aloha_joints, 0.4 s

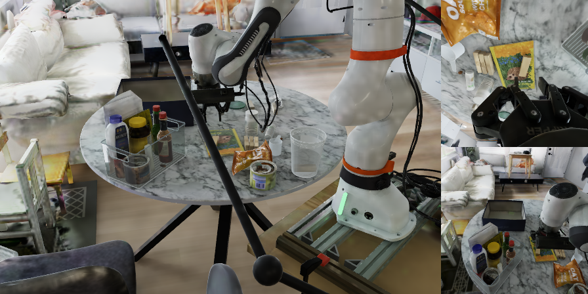R joints -18 9 27 -133 -36 144 81, 537 47 129, 15 -26 -96, 70 71 -8, 47. Camera -421 947 751, 62 -61 -49, -70 -71 -1
[-0.311, 0.156, 0.471, -2.326, -0.629, 2.508, 1.410, 0.53]

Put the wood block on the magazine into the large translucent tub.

[-0.258, 0.237, 0.413, -2.334, -0.813, 2.583, 1.694, 0.52]
